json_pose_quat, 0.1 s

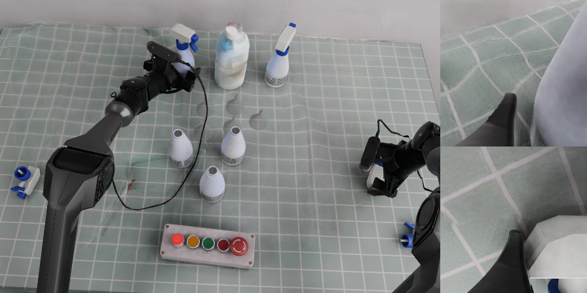R 348 -389 16, 4 13 -99, 89 -46 -3, 74. L 637 89 44, 78 -45 -44, -49 -87 0, 75. Camera -2 3 861, 44 -2 -90, 2 -100 3
{"right": {"position": [0.348, -0.389, 0.016], "rotation": [0.044, -0.852, -0.519, -0.048], "gripper": 0.074}, "left": {"position": [0.637, 0.089, 0.044], "rotation": [0.137, 0.820, -0.216, 0.512], "gripper": 0.075}}

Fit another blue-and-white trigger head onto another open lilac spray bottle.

{"right": {"position": [0.348, -0.378, 0.048], "rotation": [0.034, -0.857, -0.509, -0.065], "gripper": 0.063}, "left": {"position": [0.637, 0.091, 0.044], "rotation": [0.136, 0.822, -0.216, 0.510], "gripper": 0.077}}
